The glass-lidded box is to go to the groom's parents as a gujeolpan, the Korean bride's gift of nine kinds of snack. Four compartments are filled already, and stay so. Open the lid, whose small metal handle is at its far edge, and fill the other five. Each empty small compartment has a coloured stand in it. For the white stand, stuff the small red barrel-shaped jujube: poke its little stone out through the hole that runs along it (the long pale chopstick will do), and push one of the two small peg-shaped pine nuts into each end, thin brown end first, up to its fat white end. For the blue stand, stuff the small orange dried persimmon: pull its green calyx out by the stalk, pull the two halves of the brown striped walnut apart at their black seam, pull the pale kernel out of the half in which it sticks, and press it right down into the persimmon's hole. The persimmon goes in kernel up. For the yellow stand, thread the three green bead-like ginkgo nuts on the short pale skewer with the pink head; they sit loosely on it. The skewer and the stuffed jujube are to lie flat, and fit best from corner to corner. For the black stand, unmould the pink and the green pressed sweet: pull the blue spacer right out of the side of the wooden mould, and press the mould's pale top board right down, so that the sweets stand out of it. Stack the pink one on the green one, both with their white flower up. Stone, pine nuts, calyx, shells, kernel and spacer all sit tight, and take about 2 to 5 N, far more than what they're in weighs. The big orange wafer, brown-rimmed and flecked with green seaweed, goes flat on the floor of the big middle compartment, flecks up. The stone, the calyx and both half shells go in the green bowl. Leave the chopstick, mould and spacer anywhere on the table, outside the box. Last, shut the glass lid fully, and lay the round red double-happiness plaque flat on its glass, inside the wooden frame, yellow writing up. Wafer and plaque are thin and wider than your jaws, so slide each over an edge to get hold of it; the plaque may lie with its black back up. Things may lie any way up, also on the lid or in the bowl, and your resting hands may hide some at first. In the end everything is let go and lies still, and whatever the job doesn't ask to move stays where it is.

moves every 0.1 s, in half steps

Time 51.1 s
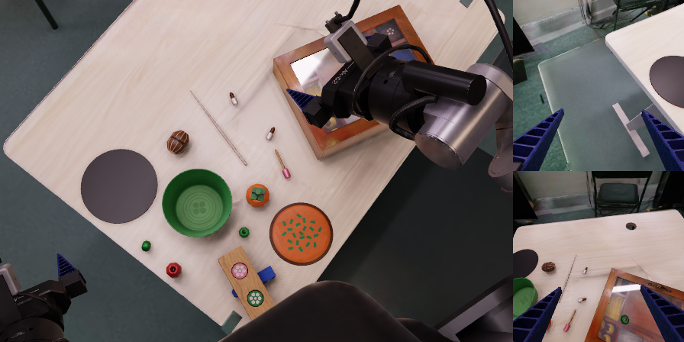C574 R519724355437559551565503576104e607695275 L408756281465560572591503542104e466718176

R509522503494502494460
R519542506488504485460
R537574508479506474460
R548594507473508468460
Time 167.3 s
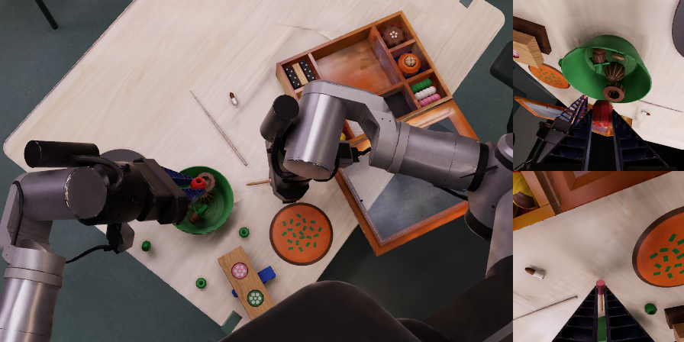C574 R507772321488599502517504401010e581694299 L477756314554582521435524572026e433690233

R504536499496504501491
R499518502500500500514
R500506500500500500510
R501500498500500500507
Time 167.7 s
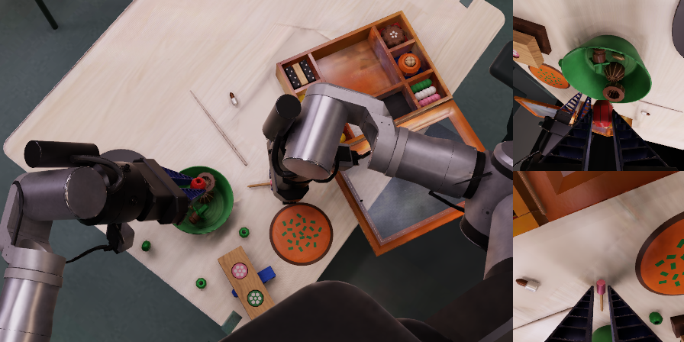C574 R508776321488599501515503401020e580696297 L476756314554582521435524572026e433690233

hold
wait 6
R499474502 L496496505501498498490
R499446502 L491492510501494496490
R491448522511476493500 L484486516502490494490
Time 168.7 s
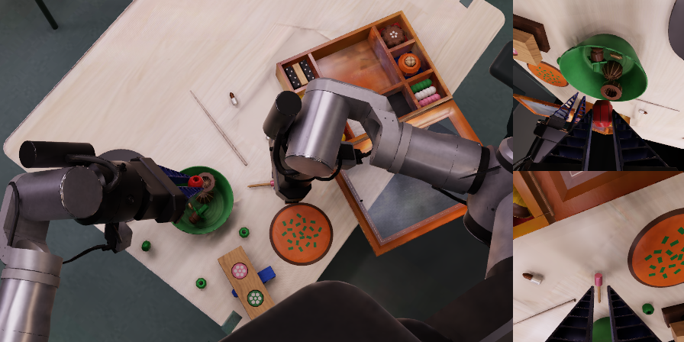C574 R509771321490599501518503402019e580695299 L475755315554581523434525571026e433690233

R488470536519450487500 L481482519502486494490
R488488542521440482500 L475478523501484492490
R492496544521438480500 L472474527502482488490
R488500542522438478500 L467474529504480489490
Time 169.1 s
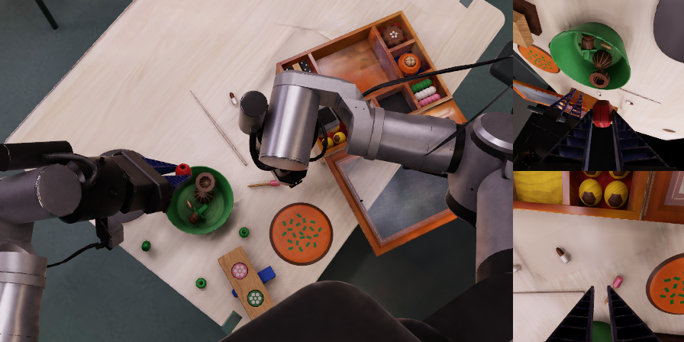C574 R507769328500599513559511420019e572690305 L470751320556577530428529563026e431689232

R490500543523438476500 L467474529503480491490
R488500542521438473500 L474478523503482491490
R488498542520440473500 L478478522503484492490
R489498534516448476500 L484484516502490494490
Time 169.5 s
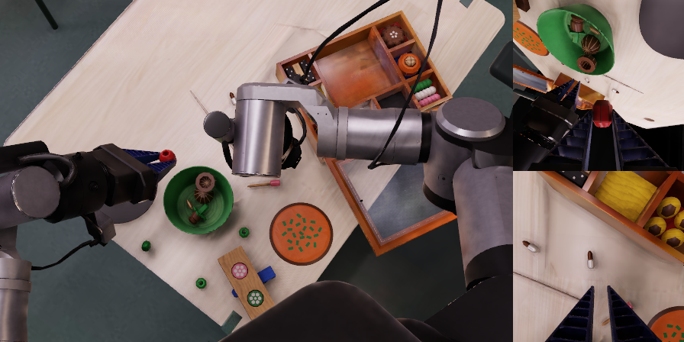C574 R506769336509595530589505455019e563687308 L464747324557573537423532554026e429689230

R492498531516458478500e466498501 L489486515502492494490
R494498517508478488500e480502498 L492490510501494496490
R494498504501494498500 L498494506
R497498503 L501496504
